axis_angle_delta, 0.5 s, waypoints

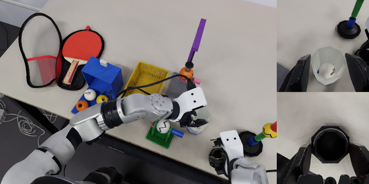R 306 -216 12, 35 25 -90, 57 -82 -1, 50. L 371 -115 113, 50 -70 -51, -81 -58 1, 48. Camera 74 -59 687, 43 21 -88, 44 -90 0

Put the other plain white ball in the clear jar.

right position: -0.3 -0.3 2.3; rotation: 0.27 -0.25 -0.93 0.3; gripper: 4.3
left position: -1.8 3.2 1.5; rotation: 0.40 -0.28 -0.88 0.3; gripper: 4.8
